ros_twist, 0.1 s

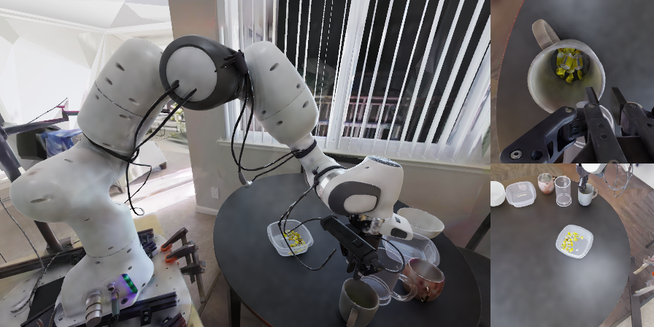R 547 -355 141, -4 -4 -100, 26 96 -5, 19. Camera 71 -507 663, 51 76 -41, 83 -56 -1

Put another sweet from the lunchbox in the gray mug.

twist: {linear: {x: 0.113, y: 0.357, z: -0.055}, angular: {x: -0.46, y: 0.01, z: 0.78}}
gripper: {position: 0.020}
